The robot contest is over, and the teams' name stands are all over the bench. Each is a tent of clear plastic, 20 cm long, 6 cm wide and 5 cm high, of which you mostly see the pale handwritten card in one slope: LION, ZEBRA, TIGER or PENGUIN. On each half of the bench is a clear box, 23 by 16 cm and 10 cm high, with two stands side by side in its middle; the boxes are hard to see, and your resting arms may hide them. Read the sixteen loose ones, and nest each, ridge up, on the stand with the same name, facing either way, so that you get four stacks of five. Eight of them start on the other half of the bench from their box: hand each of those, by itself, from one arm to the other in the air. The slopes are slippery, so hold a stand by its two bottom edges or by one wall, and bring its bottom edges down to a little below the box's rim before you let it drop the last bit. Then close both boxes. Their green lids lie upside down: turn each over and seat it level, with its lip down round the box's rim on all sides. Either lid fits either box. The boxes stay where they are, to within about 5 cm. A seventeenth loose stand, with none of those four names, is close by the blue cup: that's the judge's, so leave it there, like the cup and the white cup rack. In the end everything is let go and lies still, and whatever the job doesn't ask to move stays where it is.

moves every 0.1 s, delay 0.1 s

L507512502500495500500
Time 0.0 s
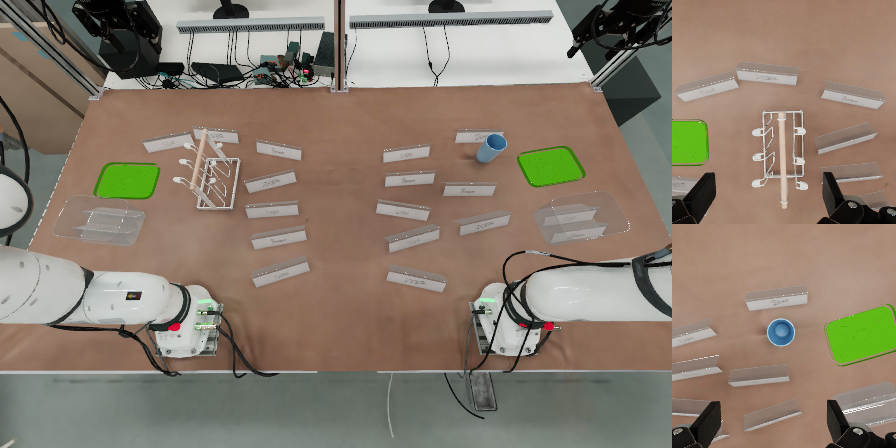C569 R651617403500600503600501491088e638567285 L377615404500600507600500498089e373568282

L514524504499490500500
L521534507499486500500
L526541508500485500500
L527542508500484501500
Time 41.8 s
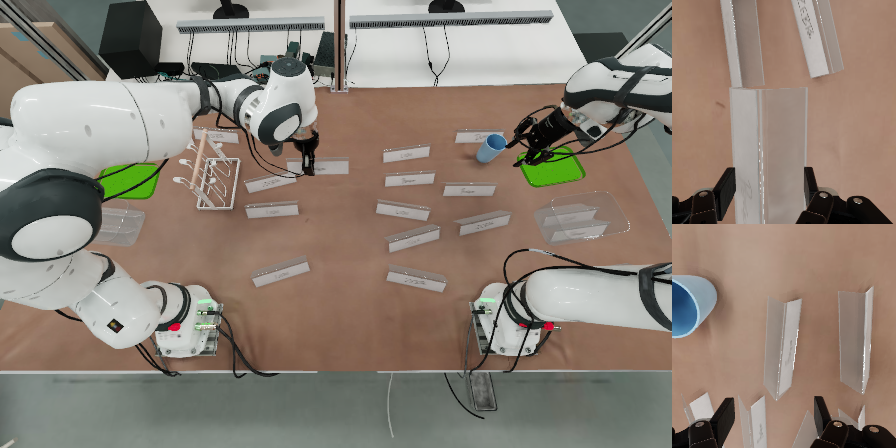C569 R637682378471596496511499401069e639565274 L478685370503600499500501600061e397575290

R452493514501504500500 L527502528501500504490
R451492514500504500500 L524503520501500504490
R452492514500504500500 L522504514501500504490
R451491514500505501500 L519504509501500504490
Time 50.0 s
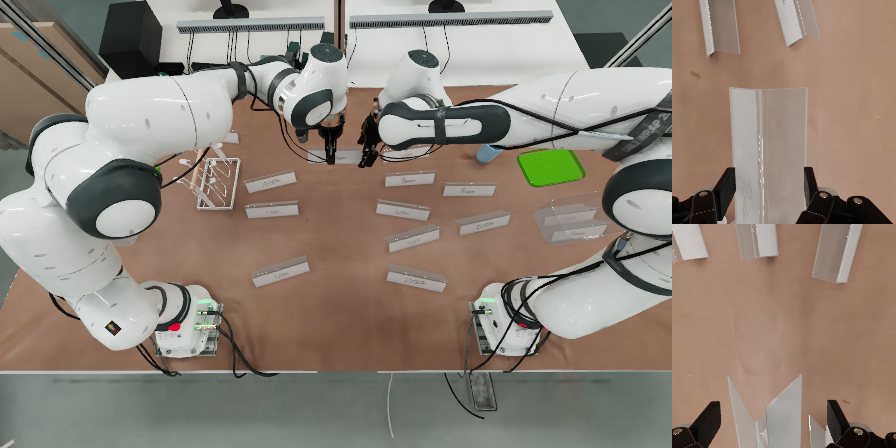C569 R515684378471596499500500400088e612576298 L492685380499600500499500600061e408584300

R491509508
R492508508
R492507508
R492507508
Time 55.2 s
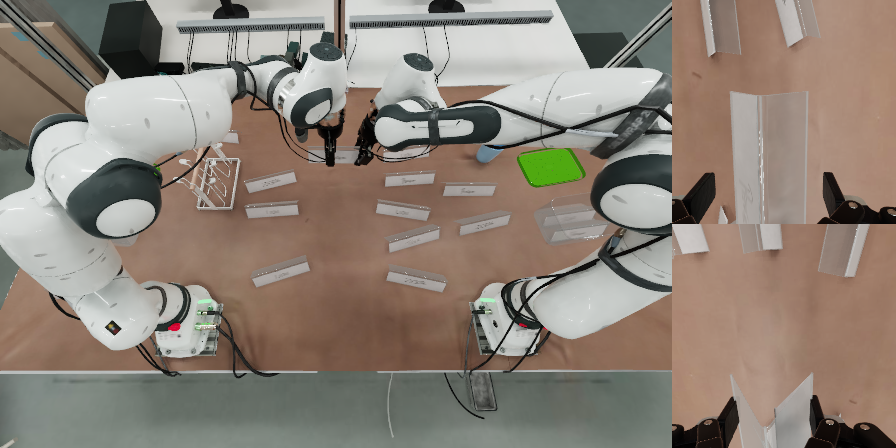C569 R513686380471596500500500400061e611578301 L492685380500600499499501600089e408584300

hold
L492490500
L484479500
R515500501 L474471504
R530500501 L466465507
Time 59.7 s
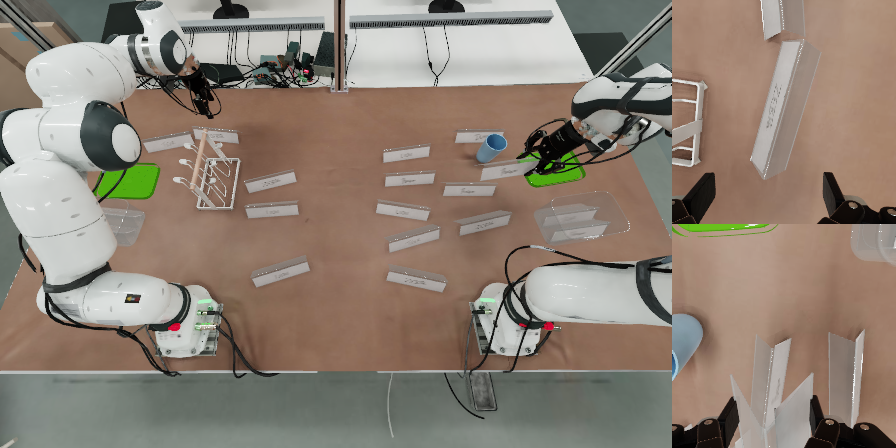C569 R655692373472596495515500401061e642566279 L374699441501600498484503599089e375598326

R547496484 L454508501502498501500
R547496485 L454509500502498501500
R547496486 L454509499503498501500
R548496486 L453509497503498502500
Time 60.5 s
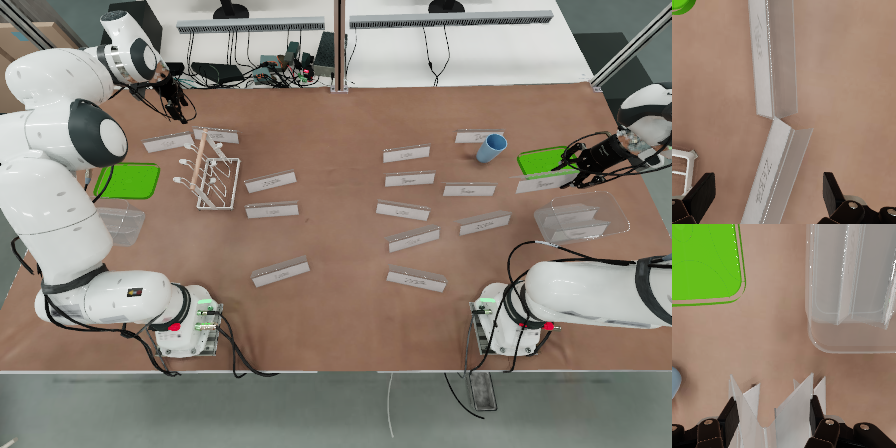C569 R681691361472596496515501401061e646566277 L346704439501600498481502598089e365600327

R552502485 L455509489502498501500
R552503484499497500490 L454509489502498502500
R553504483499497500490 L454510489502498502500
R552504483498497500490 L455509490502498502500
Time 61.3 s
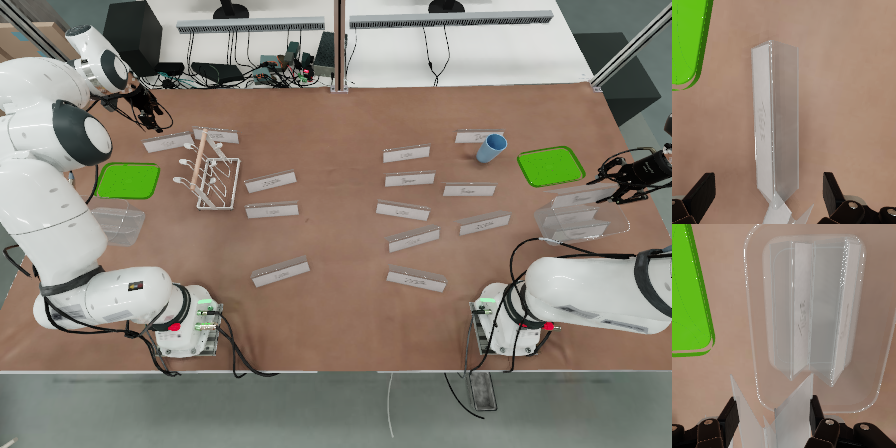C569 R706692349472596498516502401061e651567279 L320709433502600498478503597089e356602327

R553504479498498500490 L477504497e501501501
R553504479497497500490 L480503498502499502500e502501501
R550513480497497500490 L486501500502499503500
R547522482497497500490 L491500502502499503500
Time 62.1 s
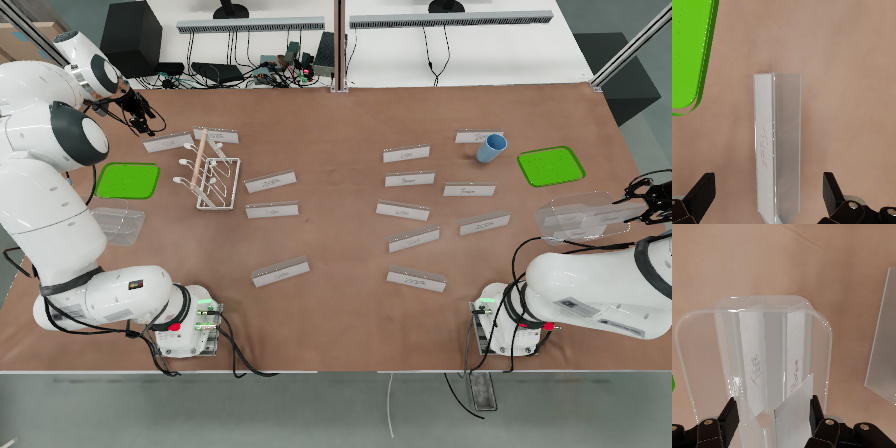C569 R727699335472596495517499401061e659571288 L313711431503600499477502597089e354603327

R515533507 L497500501
R514527508
R513519509
R512516509
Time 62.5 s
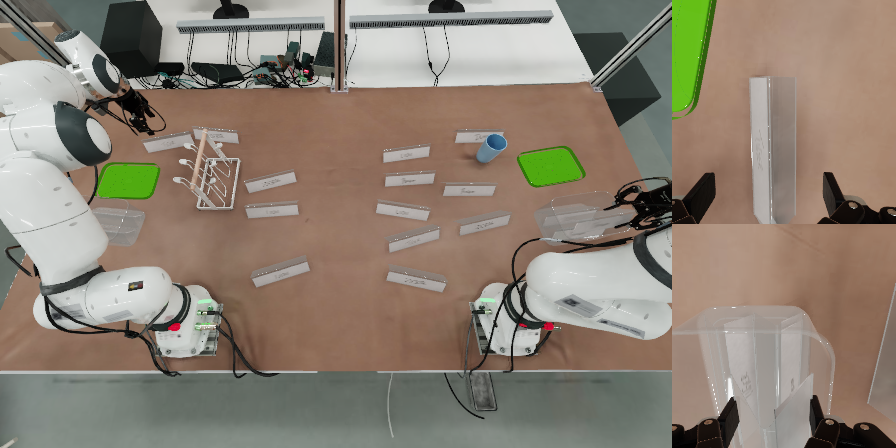C569 R729708334472596493517498402061e662574293 L312711431500600499477501597089e355603327

R512514508
R512514507503500500490
R512515507
R511516506
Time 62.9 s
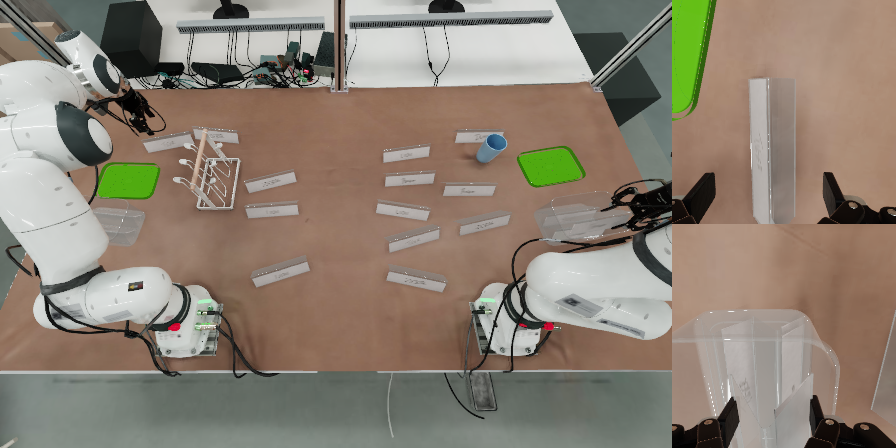C569 R729711334472596493517498401061e663575295 L312711431500600499477501597089e355603327

R511517506
R511515506
R510513506
R510511506
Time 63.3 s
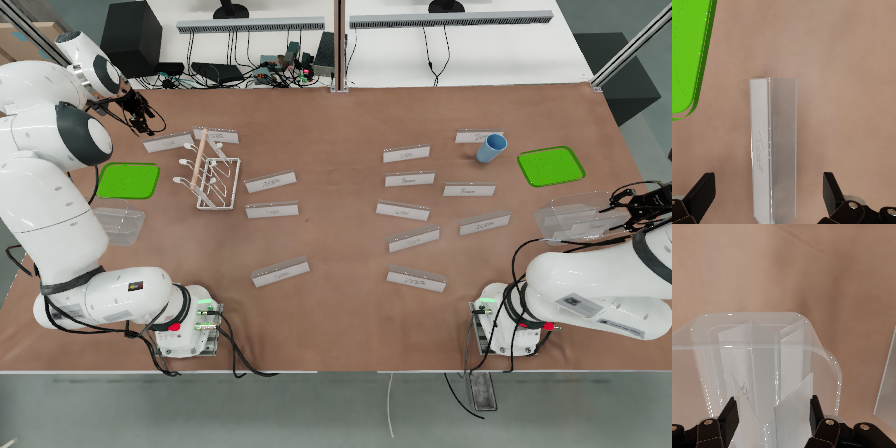C569 R729713334472596493517498401061e664576296 L312711431500600499477501597089e355603327

R510509507
R510509507
R511509507
R510508505
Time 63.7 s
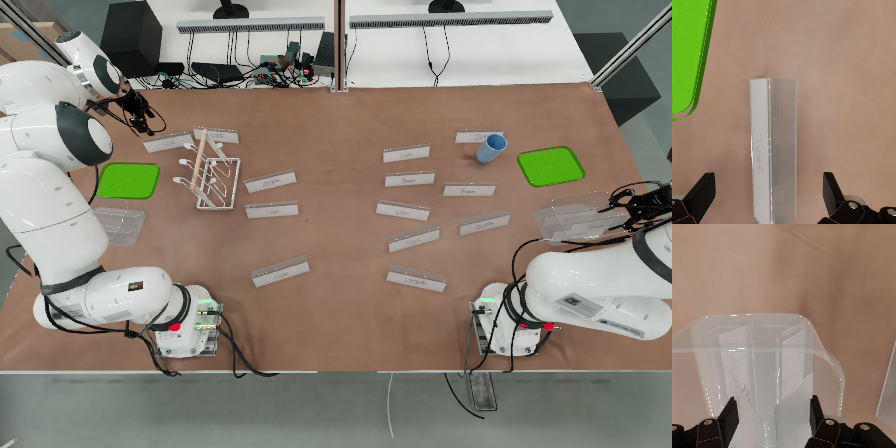C569 R730714334472596494517499401061e664576297 L312711431500600499477501597089e355603327

R508505504
R505502503
R502499502
R499497501
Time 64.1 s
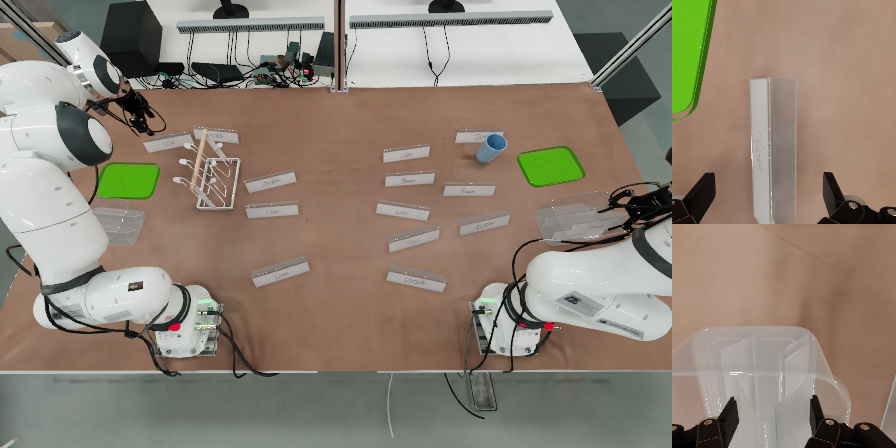C569 R732716335472596495517500402061e666578299 L312711431500600499477501597089e355603327

R497496500
R497496499
R497496499
R497496499
R497497499
R497497499
R497497499
R498497499
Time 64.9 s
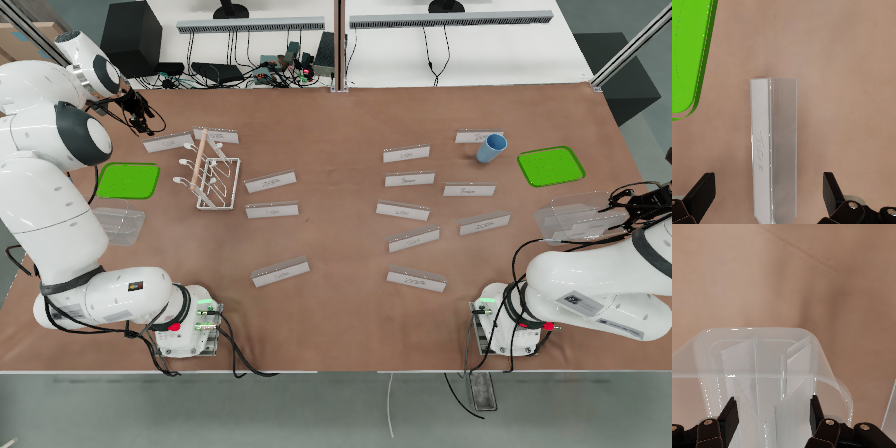C569 R732716336472596495518500402061e666578299 L312711431500600499477501597089e355603327

R498497499
R498497499
R499498499
R499499498
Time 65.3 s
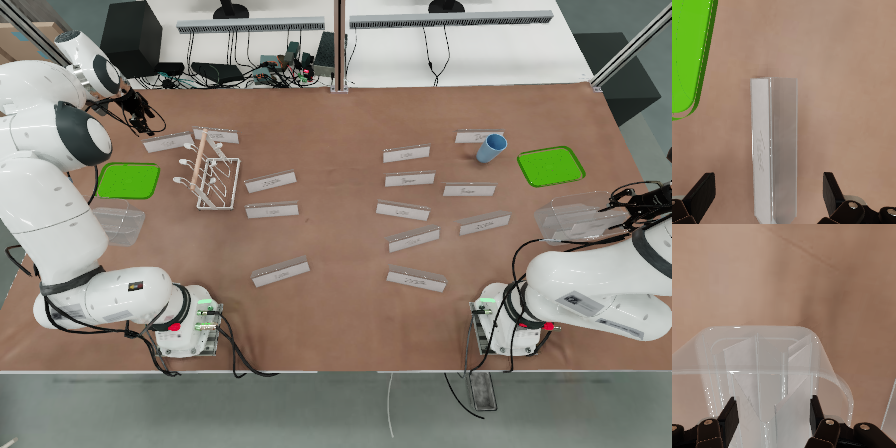C569 R732715336472596495518500402061e666578299 L312711431500600499477501597089e355602327

R499501498
R499501498
R498501498
R499501499
hold
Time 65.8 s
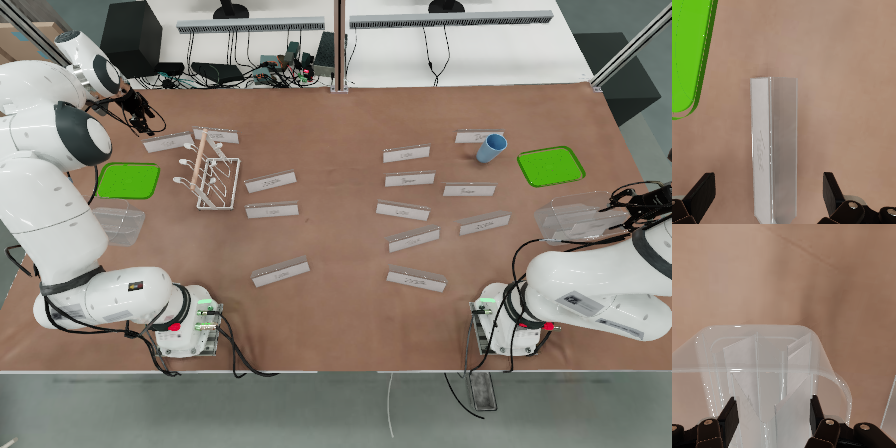C569 R732715336471596495517500402061e666578299 L312711431500600499477501597089e355602327

hold
hold
R500500500500500499514 L497507499
R500500500500500499509 L493515498
R500500500500500499509 L489526496
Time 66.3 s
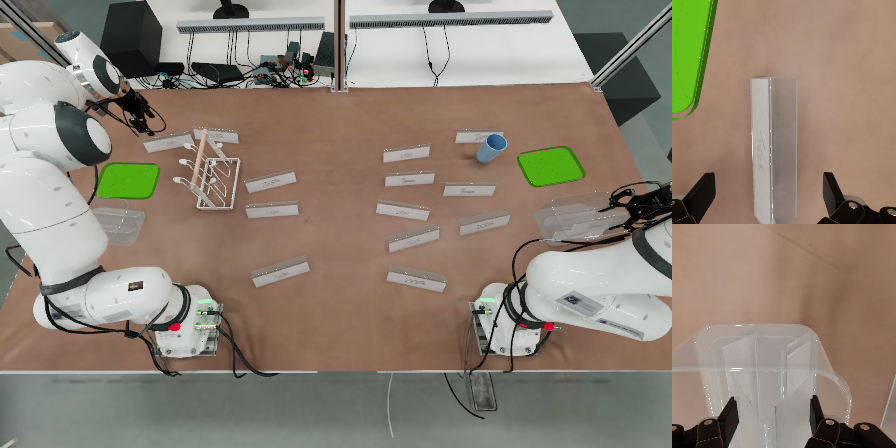C569 R732715335471596495517500402062e666578299 L312711431500600499476501597089e355603327

R501500500500500499507 L485536496
R501489500 L482542497
R501477500 L481546498
R501466500 L482545500
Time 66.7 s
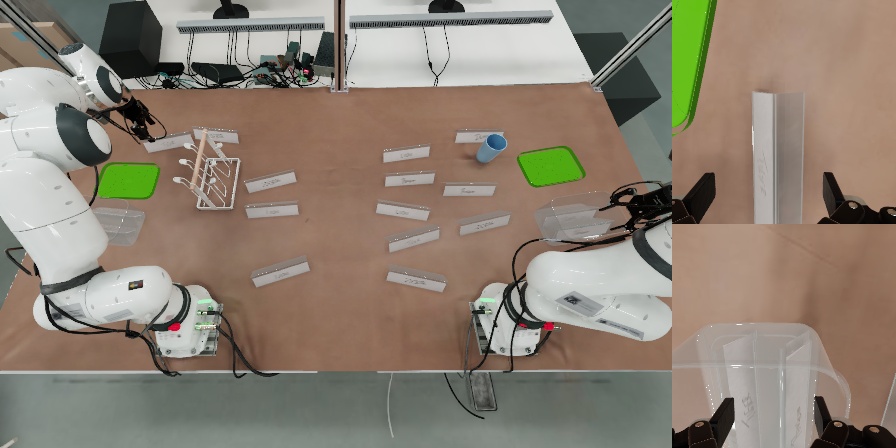C569 R732714336472596496517501401070e665577297 L308720428500600499476501597089e353605328

R499458498 L482543501
R498458498 L488533504
R498462498 L492523506
R499469498497500500500 L496515509
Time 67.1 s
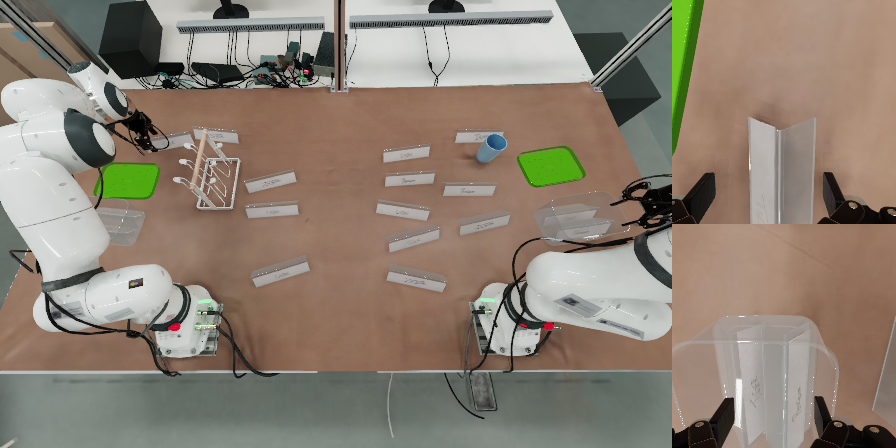C569 R732703336472596498518503402070e662573292 L303731426501600499475501597089e350610330

R500480498496500500500 L498509510
R502485498496500500500 L498507510
R502487498495500500500 L497507509
R503487498495500500500 L496507509
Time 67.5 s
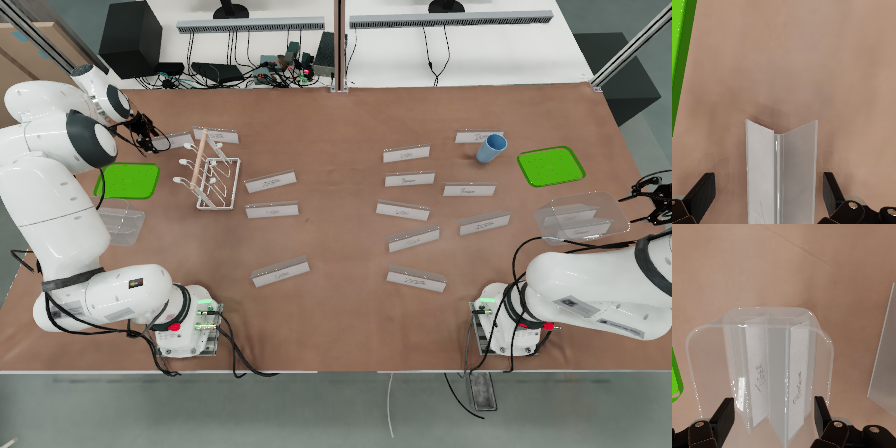C569 R731697336472596499518504402070e660571288 L304733426501600499475501597089e350611331

R504486498495500500500 L496508509
R504486499496500500500 L496508509
R504486499496500500500 L496508509
R504486499496501500500 L496508509
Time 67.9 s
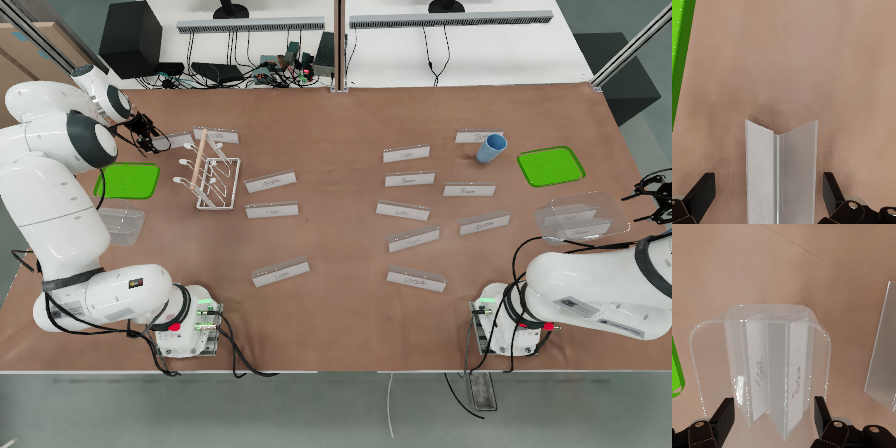C569 R731694336472596498518504402070e659571287 L304733426501600499475501597089e350611331

R504488498496501499500 L496508508
R504491498496500499500 L496506508
R504493498496500500500 L497504506
R503495498495500500500 L498501504
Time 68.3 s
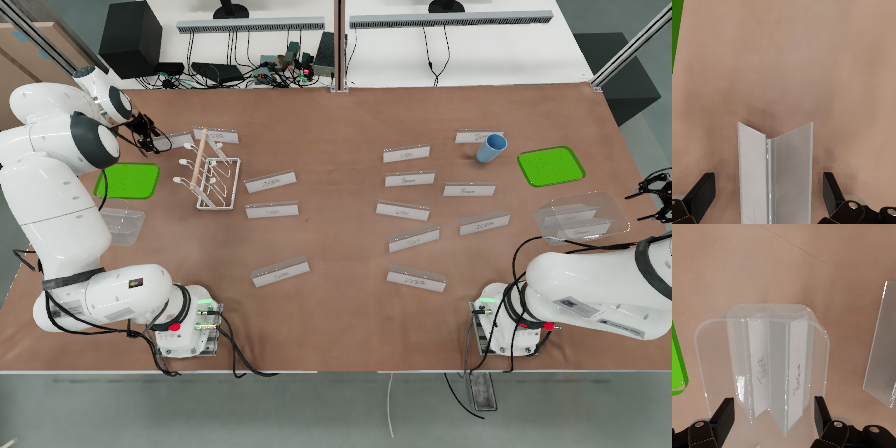C569 R731692336472596499518504402070e658570286 L303735427501600499476501597089e350613332

R503496499495500500500 L498500503
R504496499495500500500 L499499502
R504497500496500499500
R504499500
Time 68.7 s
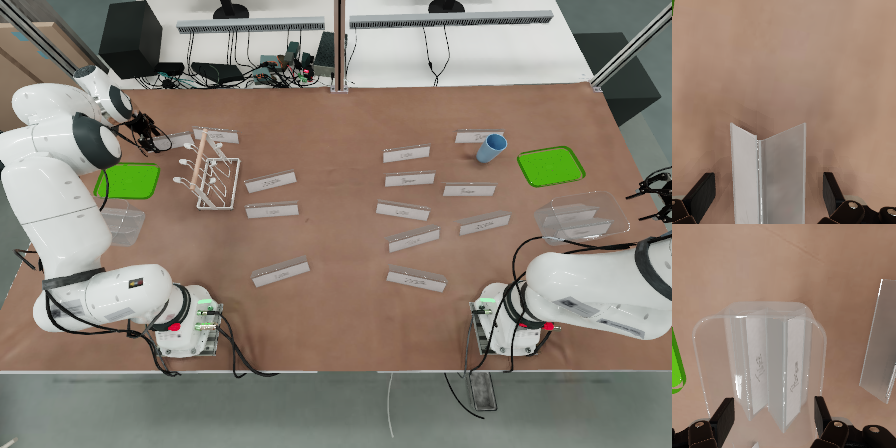C569 R731691335472596497518502402070e658570286 L303735428500600500477500597089e349614332

R504501500 L500500498
R502503500 L500500498
R502503499 L500500498
R502504500
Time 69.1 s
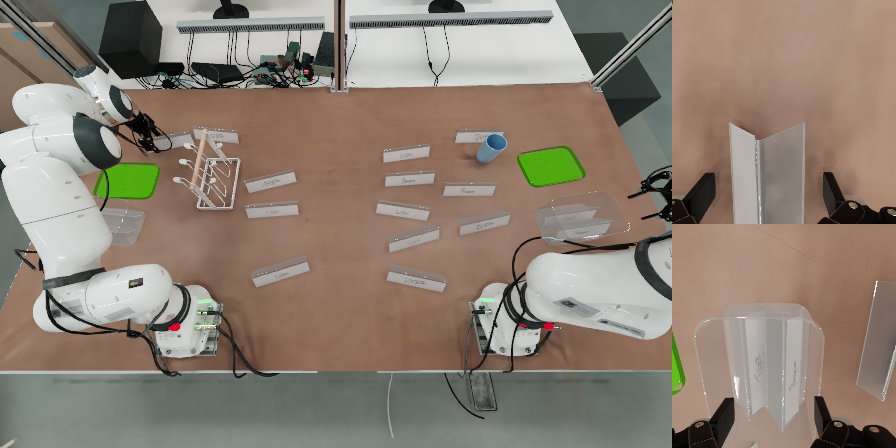C569 R731690336472596495518500402070e658570286 L303735428501600500477500597089e349614332

R502503500
R502503501
R502502501
hold
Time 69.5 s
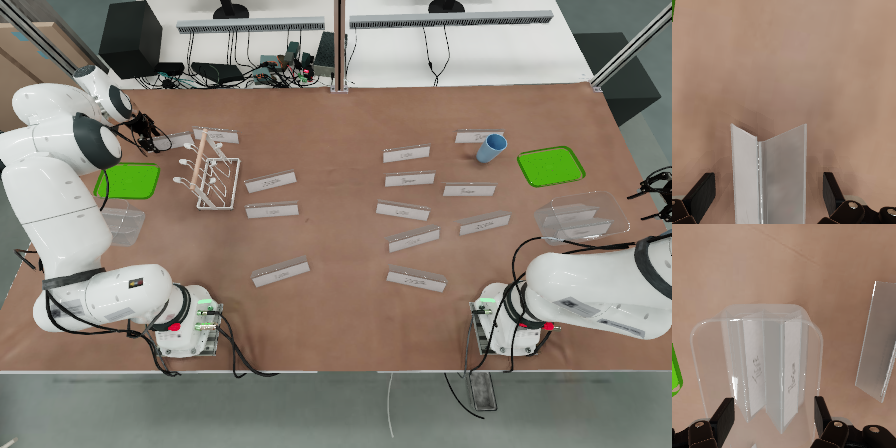C569 R732691335472596494518499402070e659571287 L303735428501600499477501597089e349614332

hold
hold
hold
hold
R499499500501500501518 L500500500500500501460
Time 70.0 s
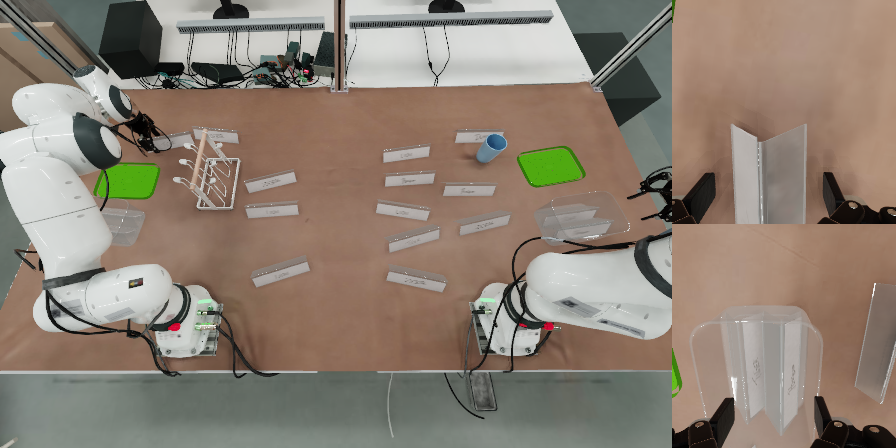C569 R732691335473596494518499402070e659571287 L303735428501600499477501597089e349614332

R499499500501500501518 L500500500500500501460
R499499500501500501518 L500500500500500501460
R499499500501500501507 L500500500500500500460
L501501498500500500460
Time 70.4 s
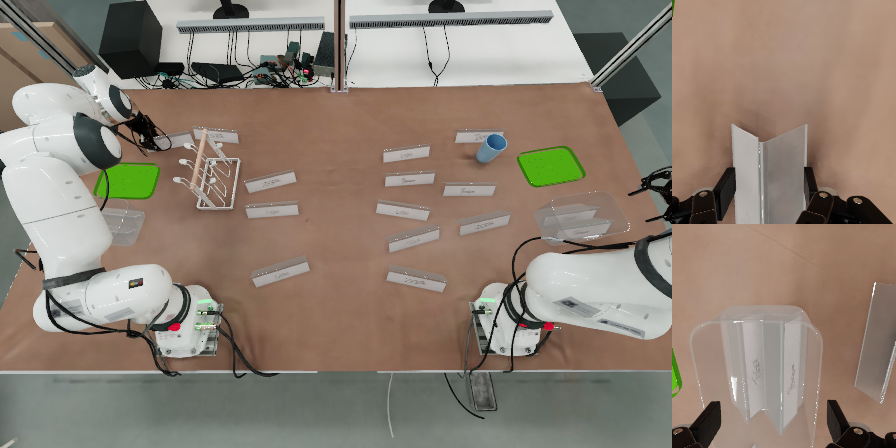C569 R732691335472596494518499402088e659571287 L302735428500600500477501597060e350614332

L500501498500500500460
L500501498500500500460
hold
hold
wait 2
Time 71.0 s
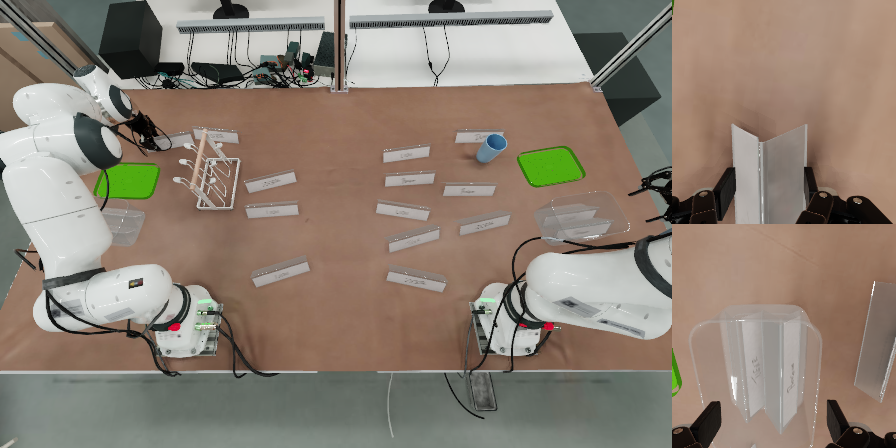C569 R732691335472596494518499402088e659571287 L303735428500600499477501597060e350615332

R488498508
R476497514501501500500
R464495521
R454494526
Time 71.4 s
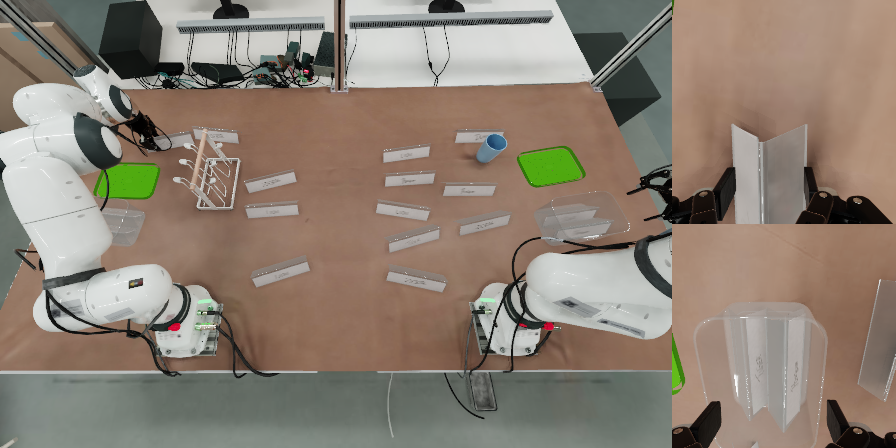C569 R730691337471596494519500402088e658571287 L303735428500600499477501597060e350615332

R450492526500503498500
R448491524501504498500 L500486498
R449491522501504497500 L500471498
R452492519501504497500 L501458499
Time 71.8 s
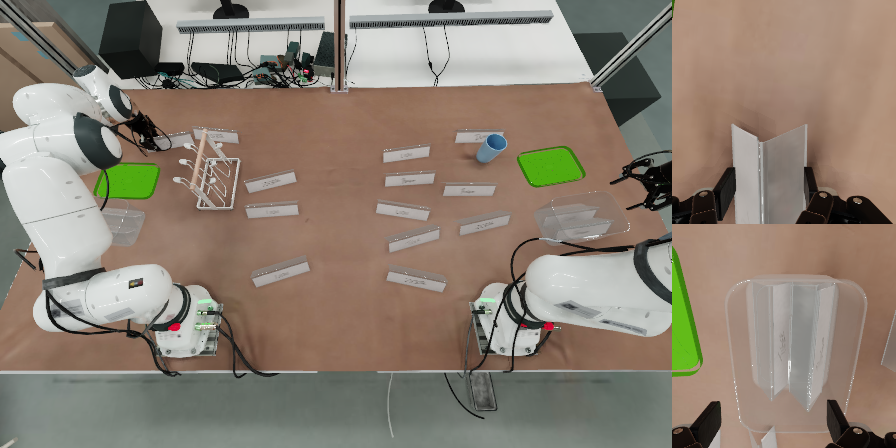C569 R718689346470595494518499402088e655569285 L302735428500600499477501597060e350614332

R453493519501503496500 L503445499
R453494519501503496500 L504438498
R454495519501503496500 L505439497
R453495518501503496500 L508441497499502500490
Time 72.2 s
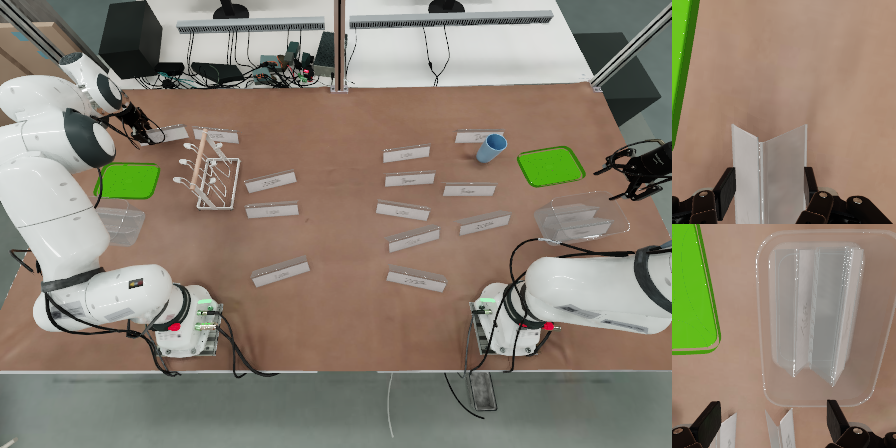C569 R705687353470595495517500401088e651568281 L302723429500600500476500597060e350609330

R453494518501503496500 L512444498
R454494517501504496500 L513447499
R453494517501504497500 L522454501499503502490
R452494517501504497500 L530460503499502502490
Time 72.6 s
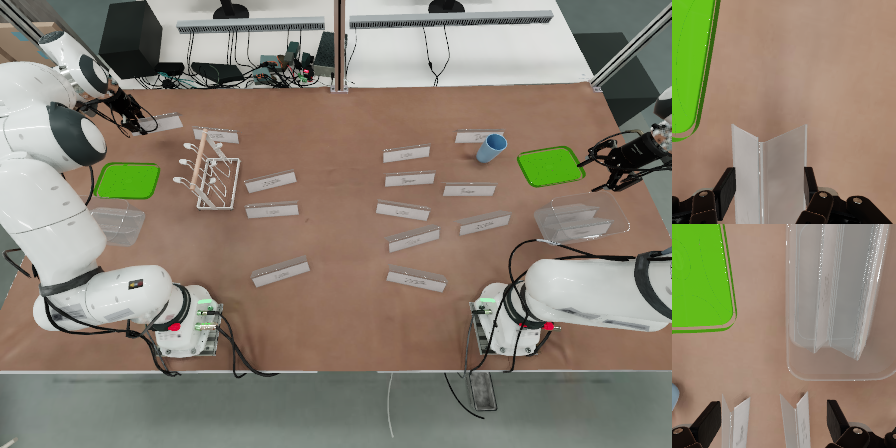C569 R693686359471596494517499401088e648567279 L305708430502600501478500598060e353602326

R453494517502504497500 L534465503499502503490
R452494516502504497500 L539473504498501503490
R451494516502504497500 L541479504498501503490
R452494514502504497500 L540483504498500503490
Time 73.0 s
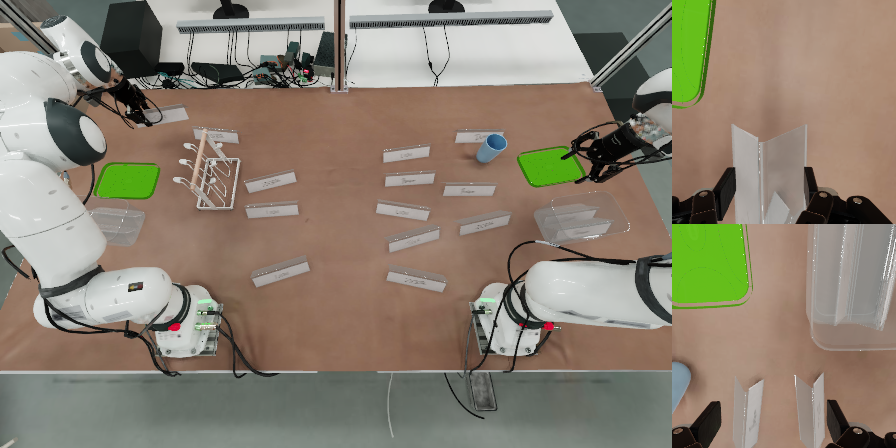C569 R680684365472596494516498401088e645566277 L317701433503600501481499598060e357598325

R451494514502504497500 L540486505498500504490
R451494513502504497500 L541486505498500504490
R452495512502504497500 L540486505498500504490
R451495511502504498500 L541485506499500503490
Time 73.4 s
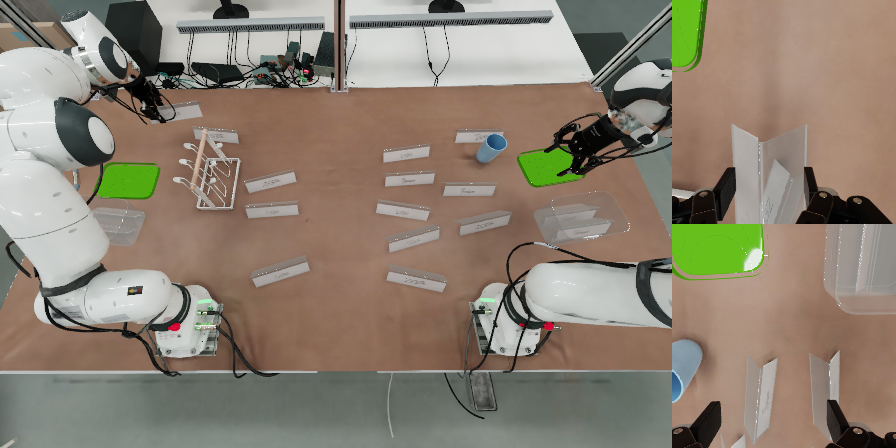C569 R667682371473596494515498401088e643565276 L330700436503600501483500599060e362597325

R451495511502505498500 L542484506499500503490
R452495510502505498500 L540484506499500503490
R452494509502505497500 L541484505499500503490
R451494509503504497500 L542484505499500503490
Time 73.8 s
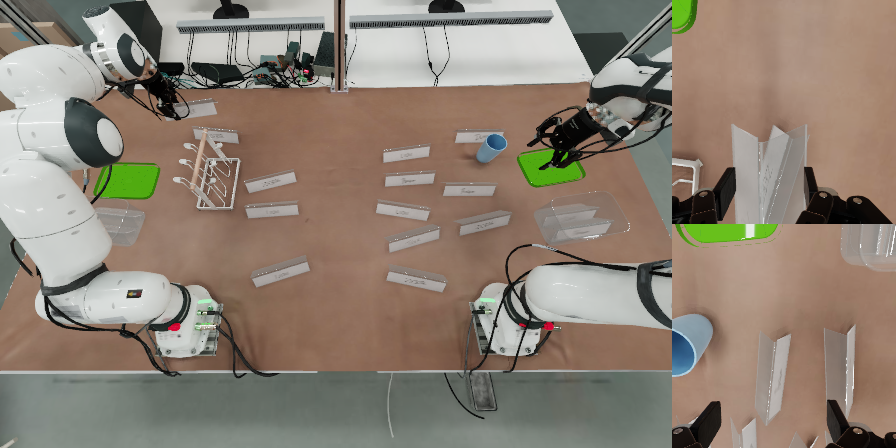C569 R653681375473596494514498401088e641565275 L344699438503600500485500599060e367597325

R452494508503504497500 L541484505499500504490
R451494507503504498500 L541483504499500504490
R451495506502504498500 L542483503499500504490
R453495505502504498500 L541483503500500503490
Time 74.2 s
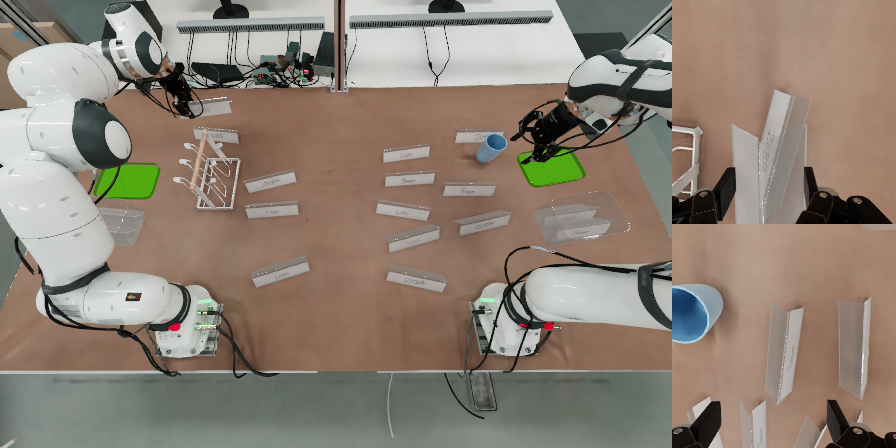C569 R639680379474596495513499401088e639565275 L359698440503600500486501599060e371597325

R453494505502505497500 L541482502500499503490
R452493506502505497500 L541482500500499504490
R453493506502505498500 L540483499500500504490
R452492506502504498500 L541483497500500504490
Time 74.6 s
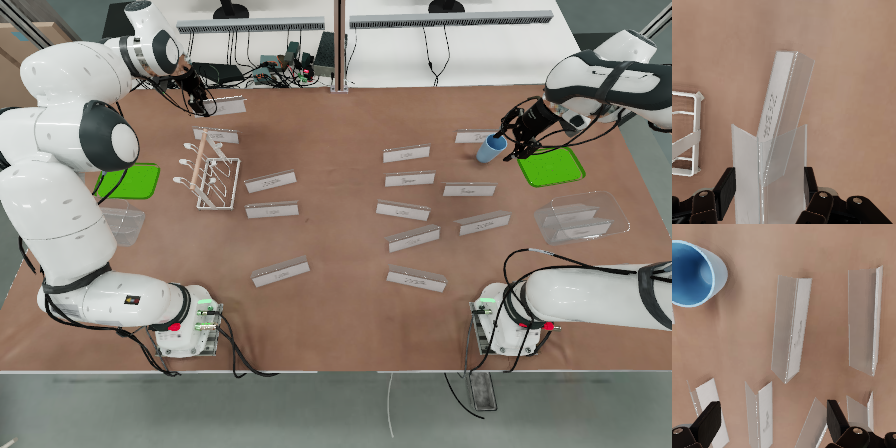C569 R626679382475597495511498401088e637565275 L373697440503600500488500599060e376596325

R453492507502504498500 L541483495500500504490
R454492508502504498500 L540483493500500504490
R453493508502504498500 L540483490500500504490
R452494508502504498500 L540483488500500503490
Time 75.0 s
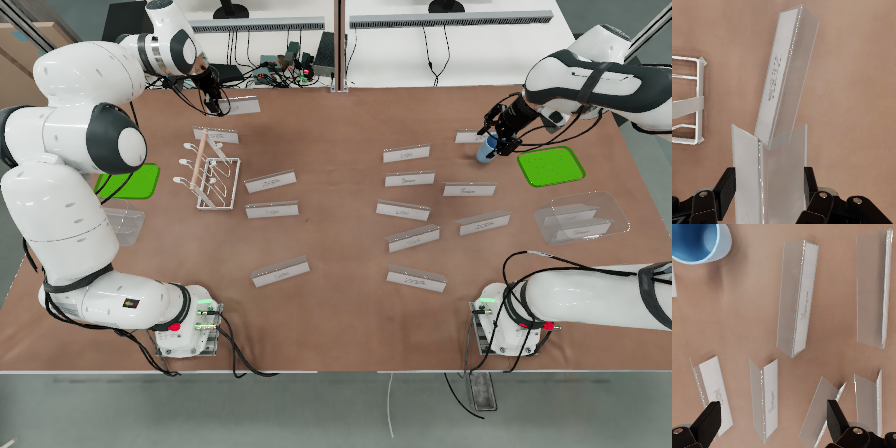C569 R612677383475597496510498401088e635565275 L387696440503600500489500599060e381596324

R452495508502504499500 L539484487500500503490
R451496508502504499500 L539484485500500504490
R450498508501504499500 L539484484500500504490
R451499509501505498500 L538484484500499504490
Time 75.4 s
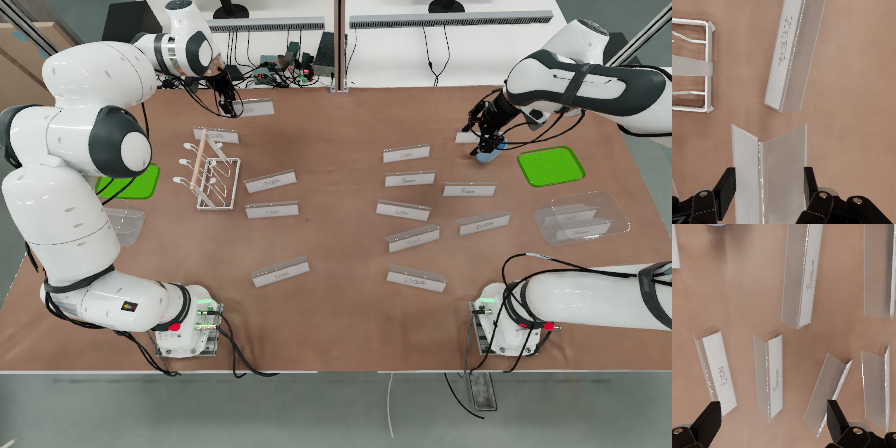C569 R598674383476597497509499400088e633565275 L401695437503600499491501600060e385594322

R450500509501505499500 L538483482501499504490
R450500509501504499500 L537483481501500504490
R451500508501504498500 L535483481501500503490
R451499507501504498500 L535483479501500503490
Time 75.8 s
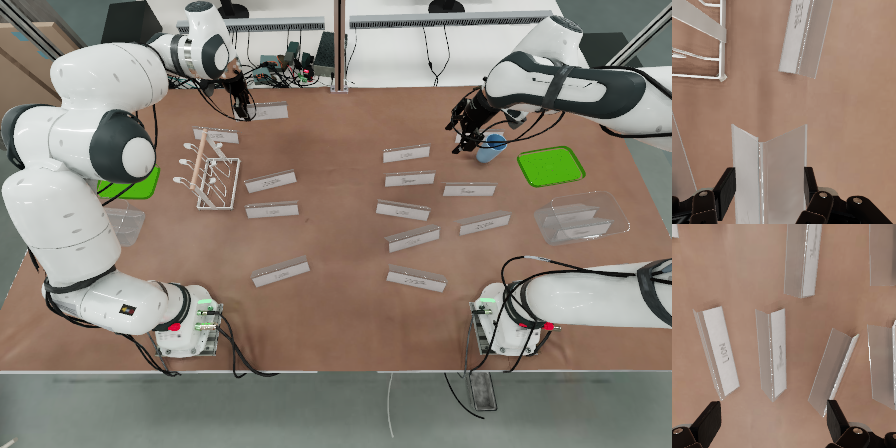C569 R584673384476597497508499400088e631566277 L415694432503600498492502600060e389593320

R450499506501504498500 L535483478502500503490
R452500506501503498500 L534484478502500504490
R452500505502503497500 L535484477503500504490
R452500505502503497500 L535484477503500503490
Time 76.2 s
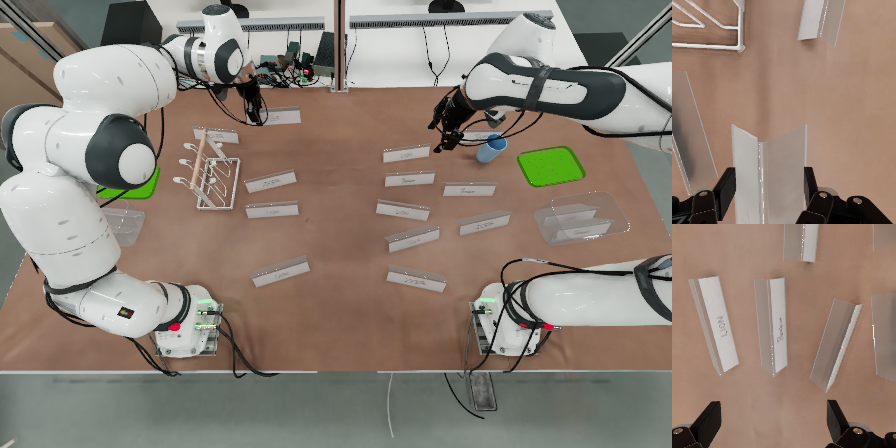C569 R570671383475597497506499400088e629566280 L427693425503600497494503600060e392590317

R454500505502503496500 L533484477503500503490
R453500504502503496500 L532484476503500503490
R452500504502503496500 L531484475504500503490
R453500504502503497500 L530484475504500503490
